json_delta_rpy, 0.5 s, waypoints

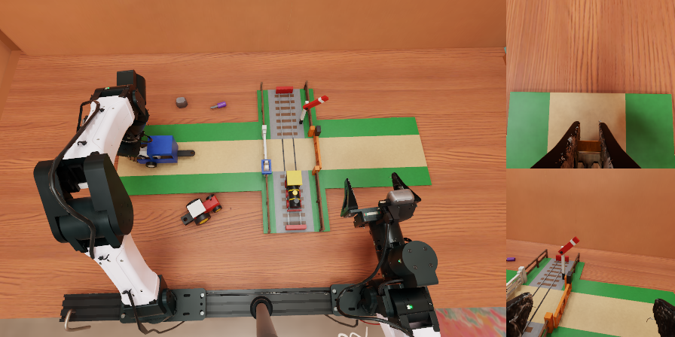R 245 -226 183, 99 9 -5, 9 -99 5, 96. L 389 376 74, -2 51 -86, 100 1 -2, 18. Camera 61 35 795, 34 -1 -94, -3 -100 0

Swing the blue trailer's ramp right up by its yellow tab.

{"right": {"position": {"x": 0.0, "y": 0.0, "z": 0.1}, "rotation": {"roll": 0.1, "pitch": -0.1, "yaw": 0.0}}, "left": {"position": {"x": -0.5, "y": 4.0, "z": 7.0}, "rotation": {"roll": 1.5, "pitch": -1.0, "yaw": 0.5}, "grip": 0.06}}
